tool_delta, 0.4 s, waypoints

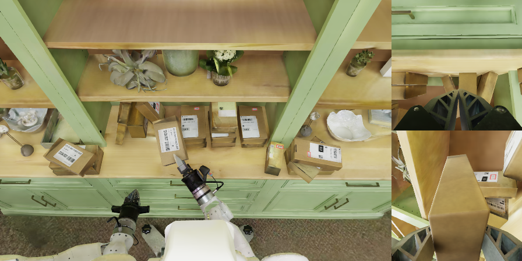R -94 947 471, -58 -23 78, 13 92 37, 43. L -265 1013 349, 1 40 91, -100 -1 2, 0. Camera 1085, -1 84 54, 100 1 0

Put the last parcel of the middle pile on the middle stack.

R500491502502501403457 L500500500
